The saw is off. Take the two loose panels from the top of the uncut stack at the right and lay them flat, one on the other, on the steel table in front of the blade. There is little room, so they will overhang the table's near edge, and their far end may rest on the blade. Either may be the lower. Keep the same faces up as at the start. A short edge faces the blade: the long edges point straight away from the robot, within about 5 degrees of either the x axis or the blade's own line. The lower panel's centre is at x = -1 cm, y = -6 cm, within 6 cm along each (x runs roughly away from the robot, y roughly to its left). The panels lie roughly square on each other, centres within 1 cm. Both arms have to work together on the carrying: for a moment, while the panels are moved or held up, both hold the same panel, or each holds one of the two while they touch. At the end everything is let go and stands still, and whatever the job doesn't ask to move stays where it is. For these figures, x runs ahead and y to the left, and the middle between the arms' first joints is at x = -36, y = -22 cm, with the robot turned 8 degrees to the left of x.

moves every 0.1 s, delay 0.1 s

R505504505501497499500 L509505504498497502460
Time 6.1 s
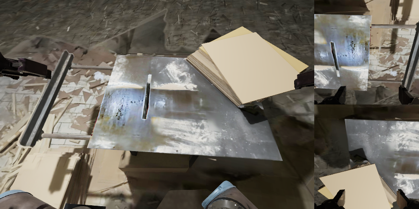C557 R595582321506587549400504504088 L412582332504587550400502505088

R510508509501495497500 L518510509496494503460
R520515519502490494500 L536518517496488507460
R529521527503486492500 L550524524497482511490
R538528535504481490500 L566530532505475515464
R544533541505478488500 L577535538512470519481
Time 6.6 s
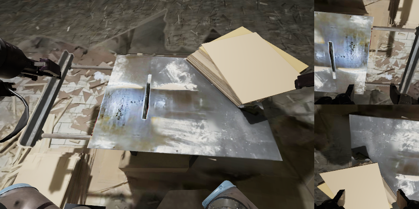C557 R599586325506586550400508497088 L419587335496589546400497495055

R549536544506476487500 L583536541525468518500
R551538547506475486500 L586537542535468517500
R552539547506474486500 L585534540545473512500
R552540548506474486500 L583532539552478507500
R553540548506473486500 L580530537556484501500
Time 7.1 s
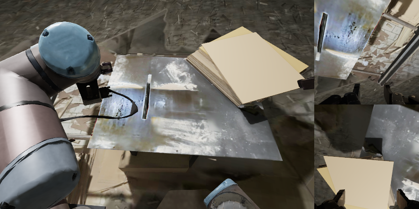C557 R614596338504583556406522474088 L442598348463572559409486460044

R553541548506473485500 L577528535558489496500
R553541548506473485500 L575527533558496490500
R553541548506474485500 L573527532558501486500
R553540548506474485500 L573528532556507482500
R553539549506474485500 L573529531554512479500
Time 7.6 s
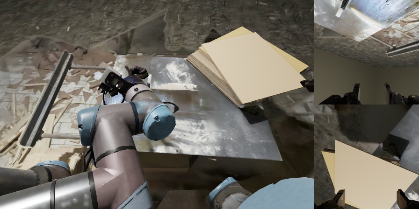C557 R630608352499579562421537451088 L465607359456529585415517450044

R553539549506474485500 L566526528546514480500
R540530537505480489500 L557524523537516481500
R540530537505480489500 L559525524535521479500
R541530538505479489500 L566529528531528476500
R546533542505477488500 L575532533529534472500
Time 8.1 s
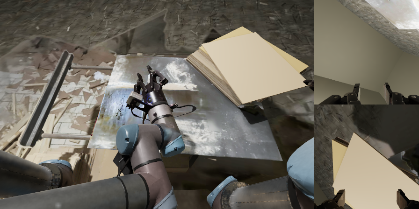C557 R644619365494576565441550437088 L484614368471493595418553479044

R550536545506475487500 L582537537522540469500
R552538547506474486500 L587541538515544467500
R553539548506474486500 L591544540505546466500
R553539549506474485500 L593546541497547466500
R553540549507474485500 L595548541487546467500
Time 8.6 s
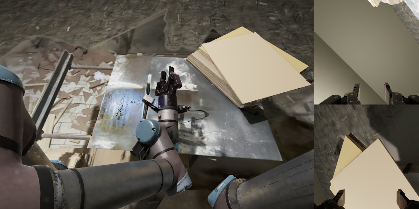C557 R658630379487573567466560428088 L509624378505474597440576523044

R553540549507474485500 L596550541480544468500
R552541549506474486500 L598552537475540471500
R551542549506474486500 L598554532471537473500
R546546549506474486500 L599556524470532477500
R541549550506474486500 L600556516470528480500
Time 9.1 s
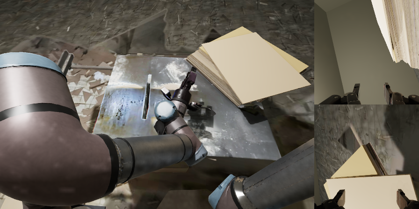C557 R674642393480571567496568427088 L538639390541485590480595525044

R530551549506476487500 L597550510475523485500
R522552547505478488500 L594543505479519489500
R513546539504483491500 L581532503486514493500
R506540533503486493500 L570523500491510495500
R503528522502491495500 L549514500495506497500
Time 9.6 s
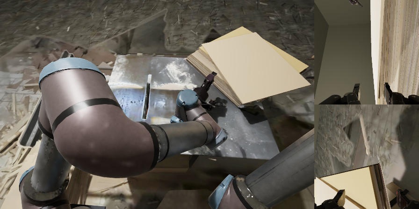C557 R684656407474571565522570432088 L566652393560498580498600503044

R500518514501494497500 L531508499497504498500
R500510508501497498500 L517504500
R500505504 L509502500
R500502503 L505501500
R500501502 L503501500
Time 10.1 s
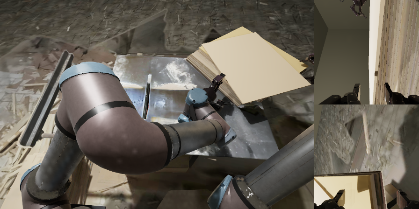C557 R684662411472571565528570435088 L576655393563500577500600500044

hold
hold
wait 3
L503500501
L507501502
L515502505
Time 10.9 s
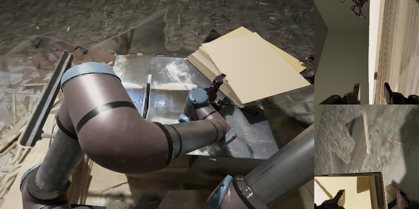C557 R684662412472571565529571435088 L577655393564500577500600500044

L522503507
L523503508500499501488
L522503508500499501488
L516502506500499501471
L510501504500500500471
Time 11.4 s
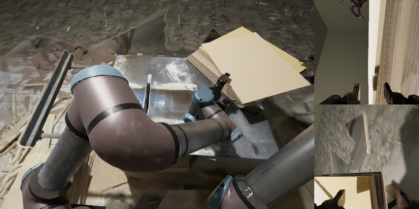C557 R684662412472571565529571435088 L582656395563500577500600500041

L505500502500500500462
L502500501500500500468
L501494500500500500476
L501489500500500500485
R500501500 L496479501500499500492
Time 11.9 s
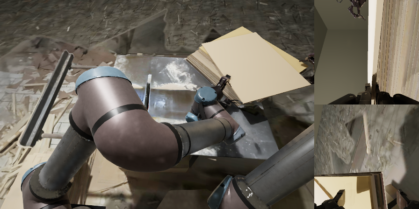C557 R684662412472571565529571435088 L584656395563501577500600500008

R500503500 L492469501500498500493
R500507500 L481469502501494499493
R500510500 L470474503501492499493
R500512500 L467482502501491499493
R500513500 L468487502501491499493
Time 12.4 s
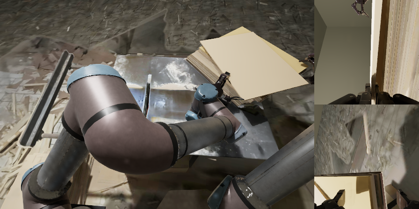C557 R684663412472571565529571435088 L581651396560501580499600499008

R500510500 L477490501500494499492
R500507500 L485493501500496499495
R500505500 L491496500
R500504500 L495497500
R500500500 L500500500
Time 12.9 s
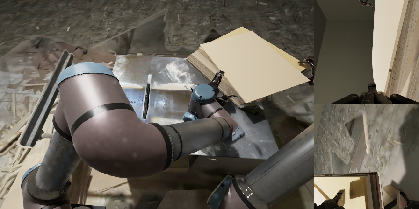C557 R684665412472571565529571435088 L574649396556500583500600500000

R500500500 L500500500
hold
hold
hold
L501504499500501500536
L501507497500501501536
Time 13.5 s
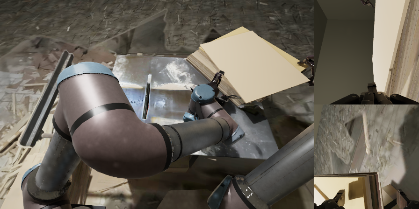C557 R684665412472571565529571435088 L574648396555500583500600500000

L503513494500502501536
L504519491500503501536
L508522490500503501528
L512525491500503501512
L519520496
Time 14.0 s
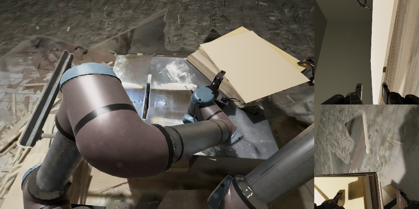C557 R684666412472571565528571435088 L575652394557500582500600500037

L525515501
L528508506
L529505508
L525503508500501500494
L521502507500500500494
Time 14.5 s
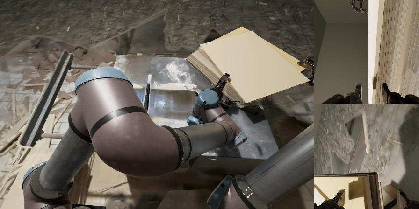C557 R684665412472571565529571435088 L582656395558500581499600500037

L514501505500500500478
L509501503500500500478
L505501502500500500466
L502501501500500500469
L501500501500500500476
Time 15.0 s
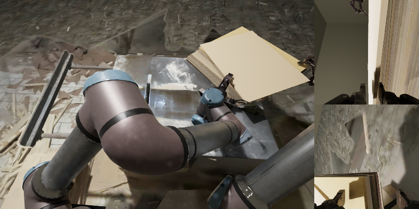C557 R684665412472571565529571435088 L587656396558500581500600500020

L501500501500500500485
L500500500500500500492
L500499500500500500493
L500499500500500500493
L500495500500500500493
L500491500
L498482500
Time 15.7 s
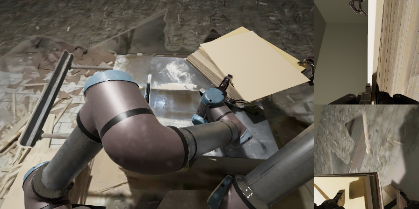C557 R684665412472571565529571435088 L587657396558501581499600500007

L497474500
L488472501
L479473501500498499493
L471480501
L466485502500497499493
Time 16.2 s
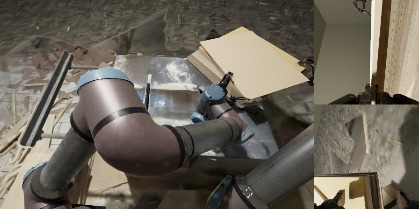C557 R684665412472571565529571435088 L585651396558501581499600500008

L468489502501497499493
L472492502501497499492
L480493501
L487494501
L492495501
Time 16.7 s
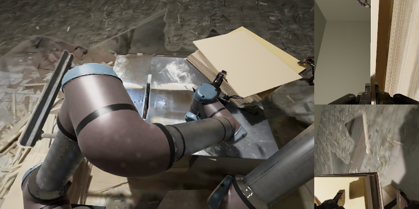C557 R684665412472571565529571435088 L577649396556501583499600500008

L495495501
L497495501
L498496501
L499497501
hold
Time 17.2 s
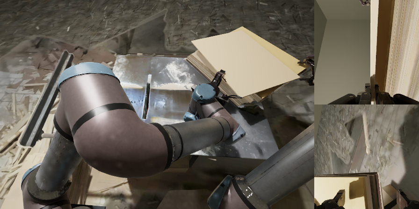C557 R684665412472571565529571435088 L575648396555500583500600500009

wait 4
R500501500
R500502500
R500503500
R500504500
R500504500
R500504500
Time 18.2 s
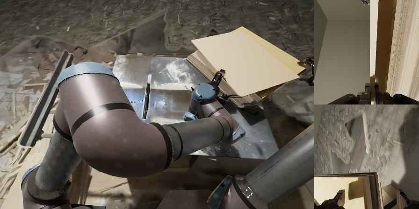C557 R684666412472571565529571435088 L575648397555500583500600500009

R500504500
R500504500
R500504500
R500505500
R500505500
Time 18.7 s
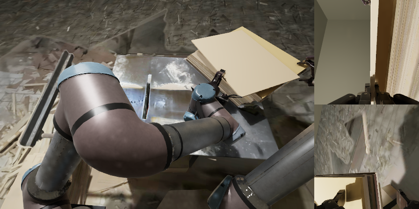C557 R684667412472571565529571435088 L575648397555500583500600500009

R500505500
R500504500
R500505500
R500500500
hold
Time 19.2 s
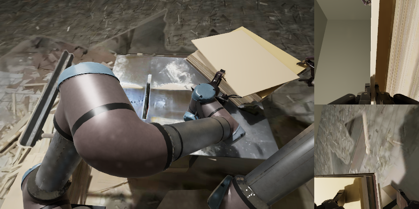C557 R684667412472571565529571435088 L575648397555500583500600500009

R500499499
hold
R500501500
R500503500
R500503496
R499503491
R499504486
R498504480
R498504478
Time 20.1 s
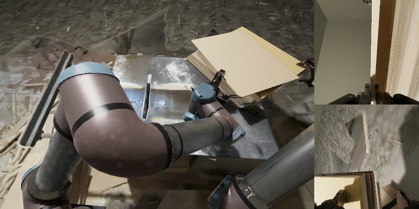C557 R683667410472570565529571436088 L575648397555500583500600500009

R498504476
R498504475
R498504474
R498505477
R498505476
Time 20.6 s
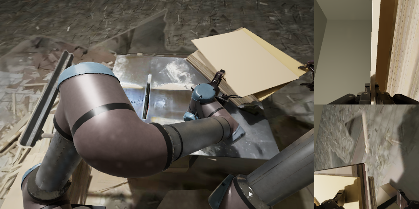C557 R683667405472570565529571436088 L575648397555500583500600500009

R497505471
R497505470
R497505474
R497505472
R497505474
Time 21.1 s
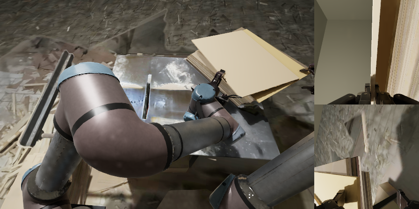C557 R682667398472570566529571436088 L575648397555500583500600500009

R498505477
R498505479
R498505480
R499505482
R499505484
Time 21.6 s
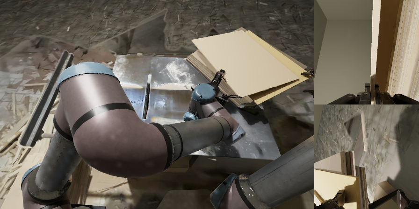C557 R681667393472570566529571436088 L575648397555500583500600500009

R499505483
R499505485
R499494489
R499483490
R500483493
